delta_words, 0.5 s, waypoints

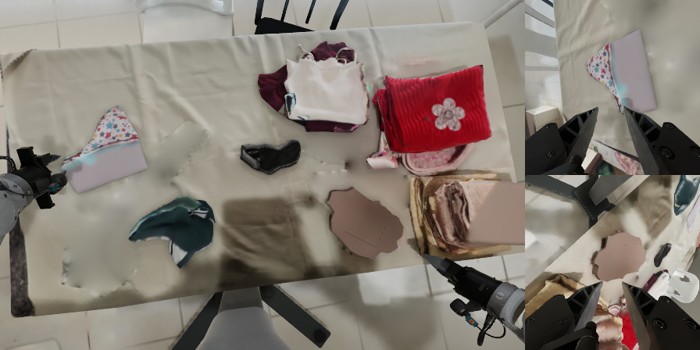R 462 747 -118, -42 81 40, -68 -57 45, 29. L -457 762 114, 1 87 50, 11 49 -86, 37. Camera 901, 6 99 12, 100 -6 0

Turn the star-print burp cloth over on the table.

R left 1 down 2 near 4 tipnear 1 close 1 L left 46 down 47 away 2 tipnear 15 cw 37 tipleft 20 close 9
